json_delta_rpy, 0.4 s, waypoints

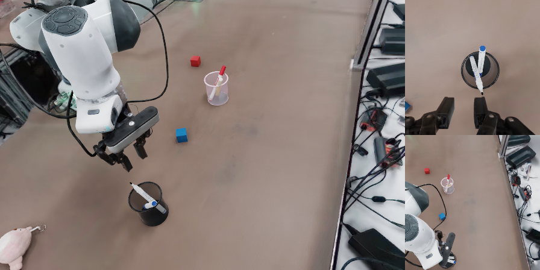R 491 -312 197, 0 -1 -100, -31 -95 1, 28. Camera 878 -596 738, -35 57 -74, 91 41 -12

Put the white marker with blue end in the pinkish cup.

{"arm": {"position": {"x": 22.7, "y": -47.7, "z": -6.0}, "rotation": {"roll": 0.7, "pitch": 0.1, "yaw": 3.9}}}
